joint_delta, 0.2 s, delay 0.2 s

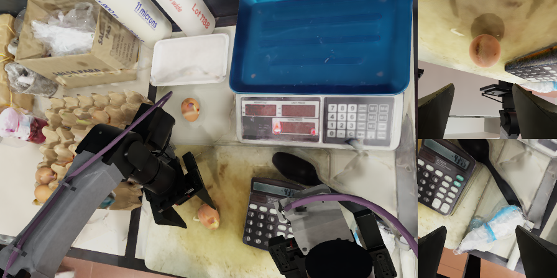R joints 10 59 55 -47 -8 -10, 253 -170 188, 60 24 -76, 37 -93 0, 81. L joints -14 116 90 -78 15 -48, 279 90 93, -28 -20 -94, 58 -81 -1, 70. Camera 290 -200 744, 19 38 -90, 8 -92 -37

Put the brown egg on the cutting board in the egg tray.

R500500500500500500499 L497514462556498501501
